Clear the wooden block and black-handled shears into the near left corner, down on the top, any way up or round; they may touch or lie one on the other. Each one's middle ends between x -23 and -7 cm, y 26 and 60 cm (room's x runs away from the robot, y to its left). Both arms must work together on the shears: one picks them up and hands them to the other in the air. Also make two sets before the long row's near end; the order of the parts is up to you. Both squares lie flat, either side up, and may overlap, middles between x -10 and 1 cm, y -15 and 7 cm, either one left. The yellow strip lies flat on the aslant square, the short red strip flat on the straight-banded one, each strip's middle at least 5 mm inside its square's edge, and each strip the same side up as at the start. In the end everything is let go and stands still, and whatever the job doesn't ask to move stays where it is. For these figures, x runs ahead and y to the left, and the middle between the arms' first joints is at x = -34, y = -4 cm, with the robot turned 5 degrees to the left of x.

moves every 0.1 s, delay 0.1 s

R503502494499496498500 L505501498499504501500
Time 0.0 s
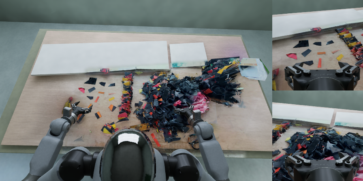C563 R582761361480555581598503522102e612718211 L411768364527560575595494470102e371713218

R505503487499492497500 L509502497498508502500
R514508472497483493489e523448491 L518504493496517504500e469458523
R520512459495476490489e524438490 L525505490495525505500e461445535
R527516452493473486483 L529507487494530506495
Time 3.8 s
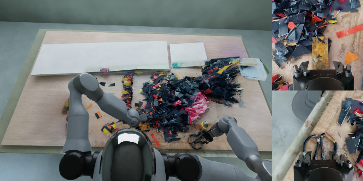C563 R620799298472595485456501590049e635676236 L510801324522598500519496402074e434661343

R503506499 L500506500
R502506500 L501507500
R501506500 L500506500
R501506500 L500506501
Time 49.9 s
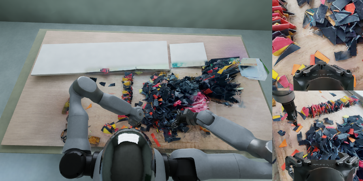C563 R558767332448581527548501588101e632647253 L500804325504600500593496465000e429672343

hold
L503503501
L500500502
hold
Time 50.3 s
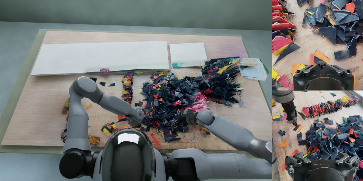C563 R558767332448581527548501588101e632647253 L500804325504600500593496465000e429672343

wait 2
L496500502500501500514
L491500502500502500509
L484499501499502500521e475511496
L481499500499503500515e470513495
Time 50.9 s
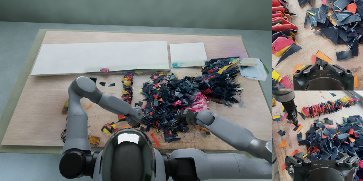C563 R558767332448581527548501588101e632647253 L498804326504600500593496463010e427672343

L487500498499502500516
L493499497499502500508
L497499498
L498499500
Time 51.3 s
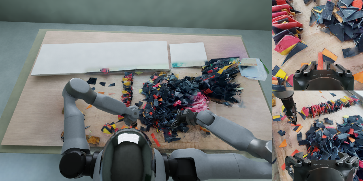C563 R558767332448581527548501588101e632647253 L493804326504600499592496461027e420674342

hold
hold
L499502499500499500500
L499505498499498500500
L499505498
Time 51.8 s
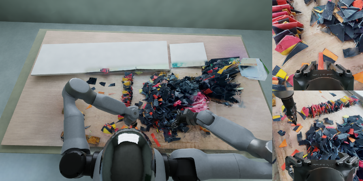C563 R558767332448581527548501588101e632647253 L493804326504600499592496461027e420674342

L499505500
L499504501
L499505500
L499504500
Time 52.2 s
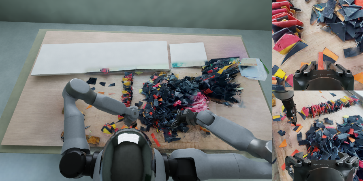C563 R558767332448581527548501588101e632647253 L493806325504600498592495462027e420676342

L500504500
L500503501
L500504501
L500504501e499506499
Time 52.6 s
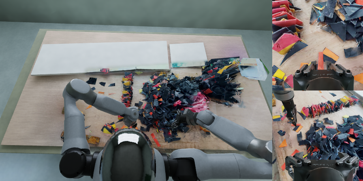C563 R558767332448581527548501588101e632647253 L493807325504600498593495462027e420677342

L500504500
L500500500
hold
hold
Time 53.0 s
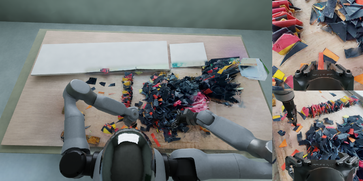C563 R558767332448581527548501588101e632647253 L493808325504600498593496462027e420678341

hold
L500501500
L500502500
L500502500500500500495
L500502500500500500495
L500502500500500500474
L499502501500500500476
L497502501500500501486
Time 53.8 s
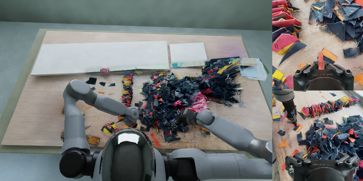C563 R558767332448581527548501588101e632647253 L494808325505600498592495462015e420678341

L497501501500500501486
L497501501501500501486
L497501501
L497501501
L498502501
L498502501
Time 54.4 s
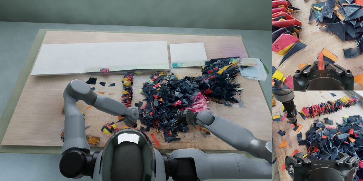C563 R558767332448581527548501588101e632647253 L494808325505600498592495462015e420678341

L498501501
L498495501
L499488501
L510489503
L522492504
L520500504
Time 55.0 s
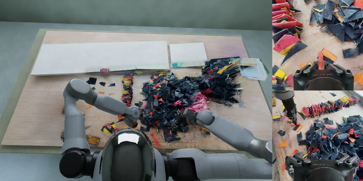C563 R558767332448581527548501588101e632647253 L496805326504600499593496462015e421677342

L513506504500501499490e506512501
L505507501e500512499
L503505500
L501501501500500500514
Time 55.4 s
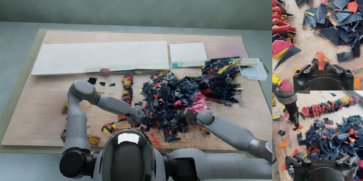C563 R558767332448581527548501588101e632647253 L499807327504600499592496461015e424680342

L502500500500500500506
L502499500500500500510
L502499500500500500505
L502499500
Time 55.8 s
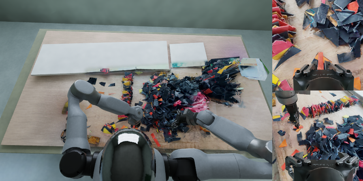C563 R558767332448581527548501588101e632647253 L499807327504600499592496462023e424680342

L502499500
hold
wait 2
L500492500
L500484500
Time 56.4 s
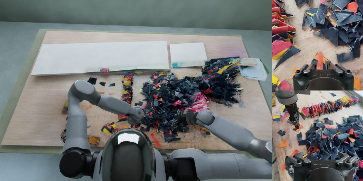C563 R558767332448581527548501588101e632647253 L499807327504600498592496462026e424679342

L493467503
L485455503
L466459509500501499520e453475487
L451471510500501499520e442481479
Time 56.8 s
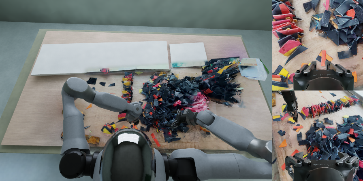C563 R558767332448581527548501588101e632647253 L495794329504600499592496462028e416671340

L440482512500500500530
L442484511500501500519
L439486511499500500527
L440486512499500500519
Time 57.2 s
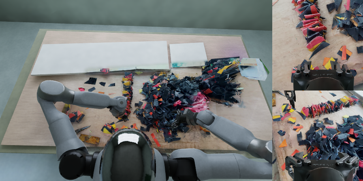C563 R558767332448581527548501588101e632647253 L472786335504600499592495461061e393664329

L442487512500500500526
L446487511500500500518e465482462
L456490508499500500520e477480470
L463491508500500501512
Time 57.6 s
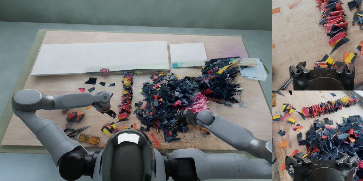C563 R558767332448581527548501588101e632647253 L450780341505600498592495461089e376658315

L475495506500499501510
L482496504500500501505e507471496
L491499501e506483499
L495500501
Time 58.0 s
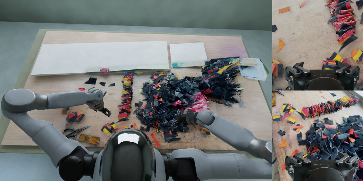C563 R558767332448581527548501588101e632647253 L441778343504600498592495461101e375648310

hold
hold
hold
hold
